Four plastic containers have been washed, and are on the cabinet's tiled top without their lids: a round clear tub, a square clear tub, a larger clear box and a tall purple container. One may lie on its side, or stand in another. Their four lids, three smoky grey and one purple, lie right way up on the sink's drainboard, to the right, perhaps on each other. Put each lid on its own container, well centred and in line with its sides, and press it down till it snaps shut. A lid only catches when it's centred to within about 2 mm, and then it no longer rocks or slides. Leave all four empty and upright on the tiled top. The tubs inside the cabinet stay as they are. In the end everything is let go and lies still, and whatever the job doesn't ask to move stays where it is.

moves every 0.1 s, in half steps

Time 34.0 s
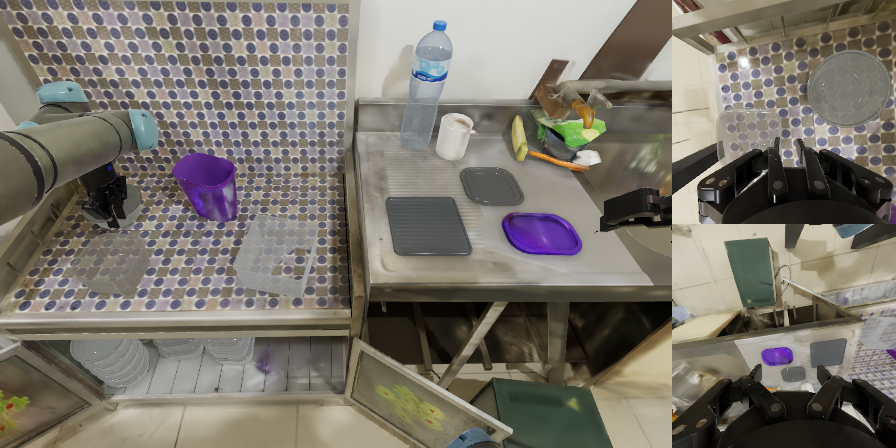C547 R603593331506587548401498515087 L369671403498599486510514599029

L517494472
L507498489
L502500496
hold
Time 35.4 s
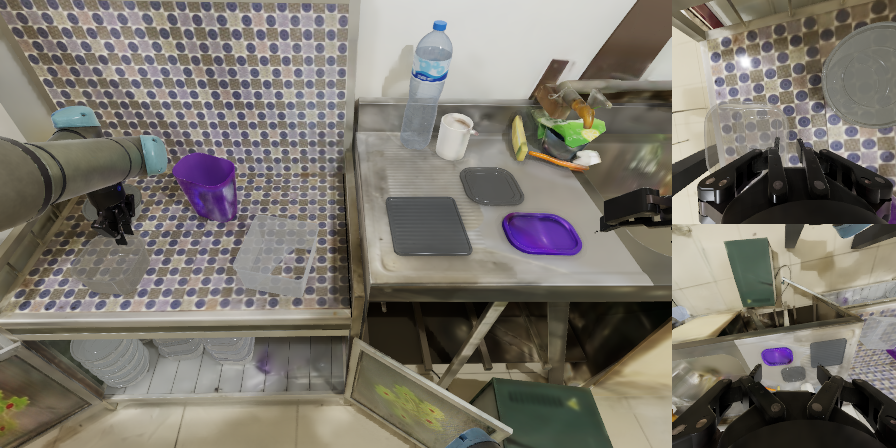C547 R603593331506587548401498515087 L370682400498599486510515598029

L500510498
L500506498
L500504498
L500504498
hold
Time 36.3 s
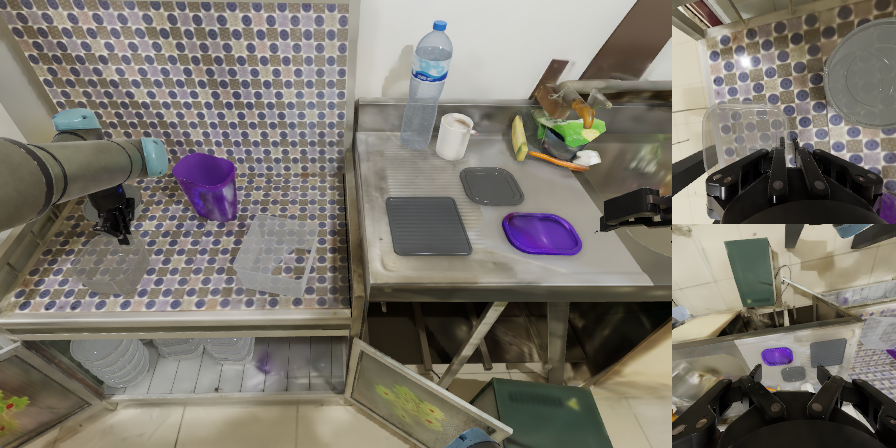C547 R603593331506587548401498515087 L370684400498599485510515598009

L500500500500500500485
hold
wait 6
L500486500
L500472500
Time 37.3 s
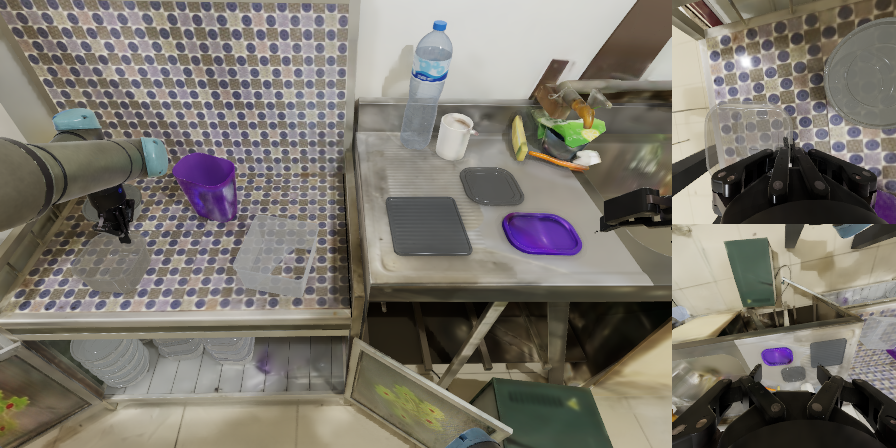C547 R603593331506587548401498515087 L370683399498599485510515598003

L500448500
L500436502
L500446502
L500462502
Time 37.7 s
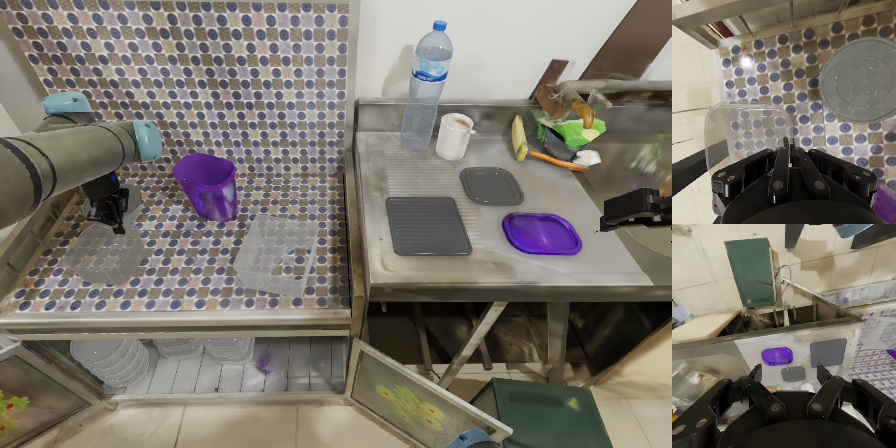C547 R603593331506587548401498515087 L370674399498599485510515598003

L500482502
L500488502
L500496502
L500496502
hold
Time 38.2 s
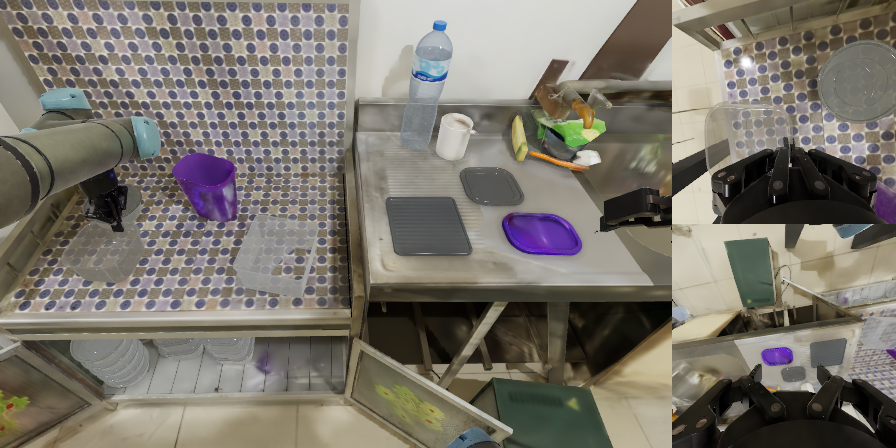C547 R603593331506587548401498515087 L370673400498599485510515598003

hold
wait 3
L512502499
L526502499500498500497
L561508499500494500497
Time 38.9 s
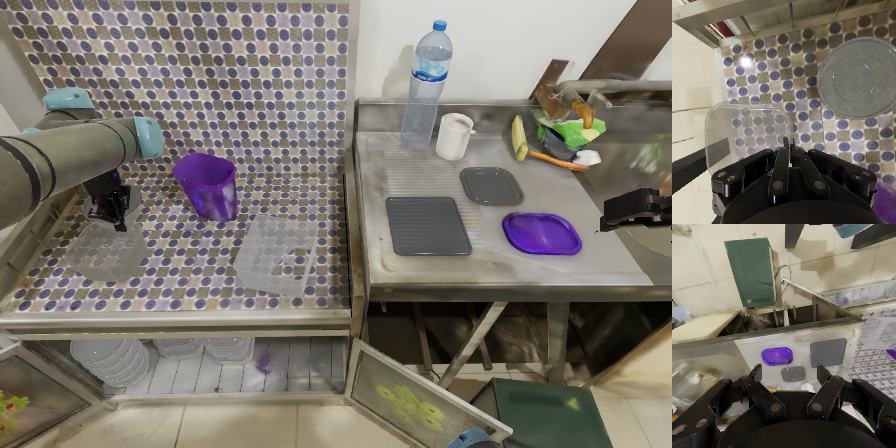C547 R603593331506587548401498515087 L373672400498599485510515598003

L585510500500492500497
L607514498502490500497
L611512499502490500497
L611514499502490500497
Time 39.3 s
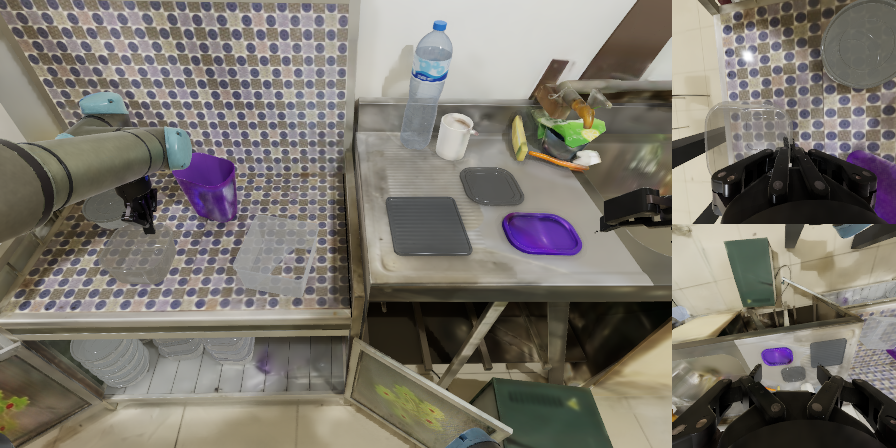C547 R603593331506587548401498515087 L391674400499599486504514599003

L607516498502490500497
L589520498502492500497
L575522498502492500497
L542522499
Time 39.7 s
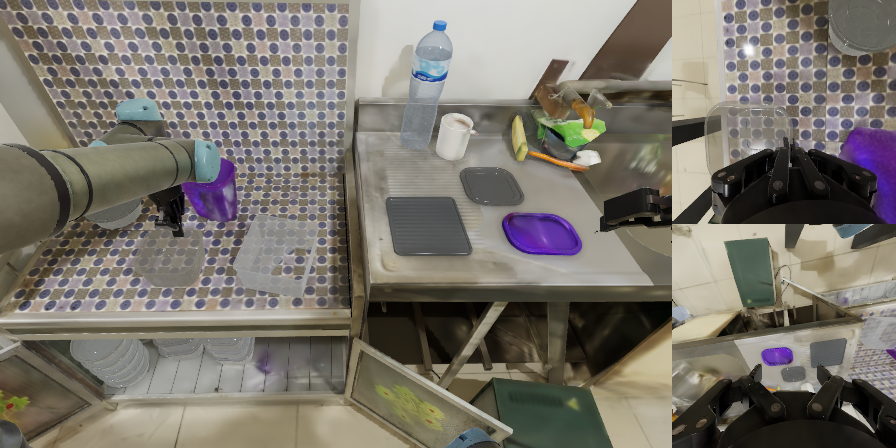C547 R603593331506587548401498515087 L407677400499599488499512599003

L522526499
L504522498
L502520498
L500512498
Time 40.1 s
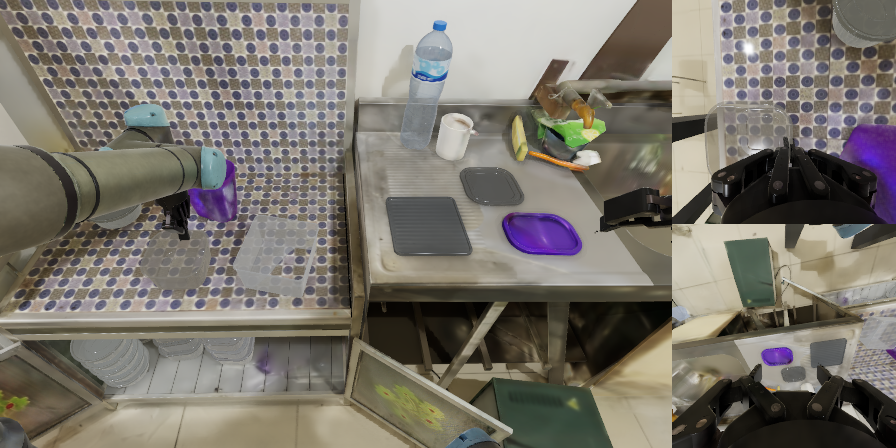C547 R603593331506587548401498515087 L408680400499599488498512599003

L500508498
L500504498
L500504498
L500504498
L500504498
hold
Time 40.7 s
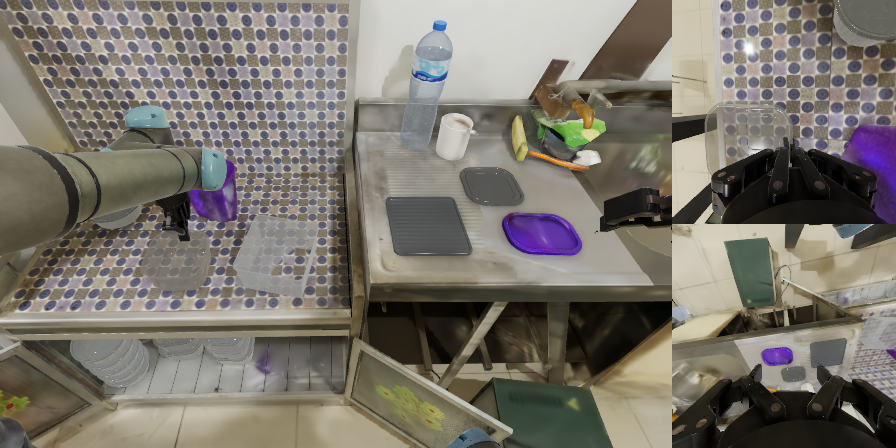C547 R603593331506587548401498515087 L408681399499599487498513599003

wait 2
L500502500
L500504500
L500504500
L500504500
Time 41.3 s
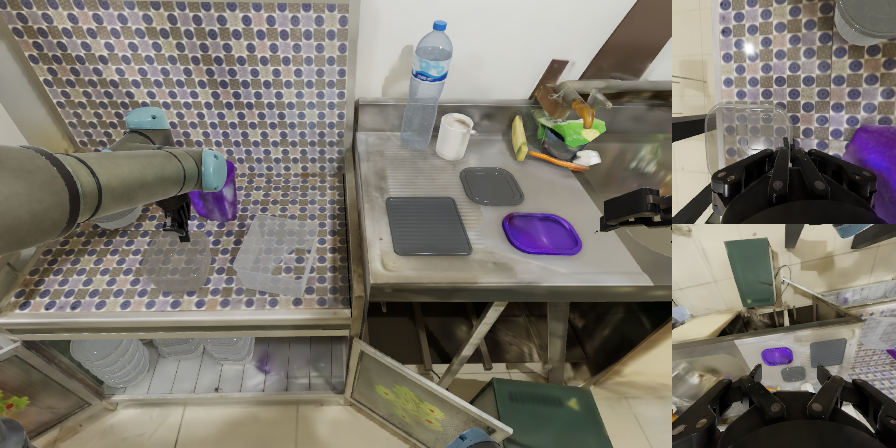C547 R603593331506587548401498515087 L408681399499599487498513599003

L500504500
L500506500
L500504500
L500504500
